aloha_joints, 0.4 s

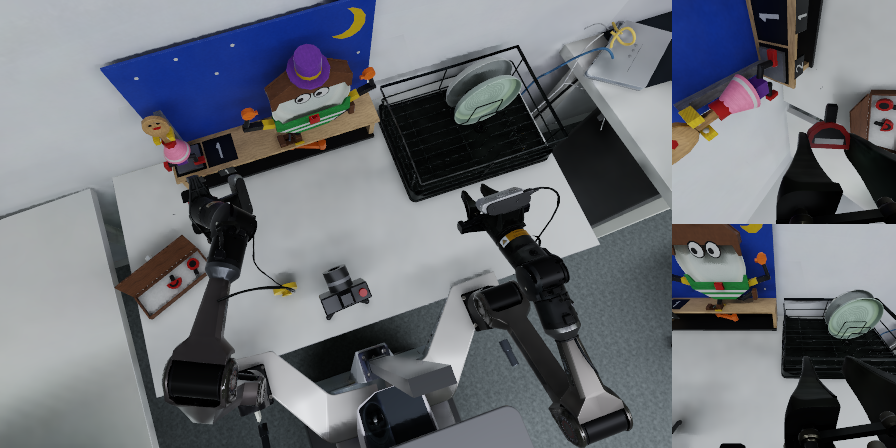R joints 0 29 -32 0 35 0, 217 -291 269, 88 1 -47, 2 -100 2, 35. L joints -24 90 -73 47 61 43, 393 277 232, 57 45 -69, -79 7 -61, 43. Camera 23 72 1080, 26 -8 -96, -32 -95 0
[-0.417, 1.575, -1.281, 0.821, 1.066, 0.743, 0.42, 0.002, 0.499, -0.558, 0.001, 0.610, -0.008, 0.34]

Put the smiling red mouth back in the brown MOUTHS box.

[-0.370, 1.549, -1.231, 0.777, 1.045, 0.677, 0.00, 0.002, 0.499, -0.558, 0.001, 0.610, -0.008, 0.34]
